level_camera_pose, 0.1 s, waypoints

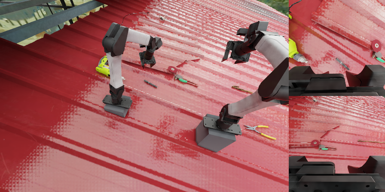R 532 401 634, 17 68 72, 97 2 -25, 74. L 21 541 772, -17 85 50, 96 2 28, 59. Camera 717, 0 75 66, 100 0 0
R633600408517568572597502475074 L505635443483585550596502528059

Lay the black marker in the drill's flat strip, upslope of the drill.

L523655440467589532571502570054
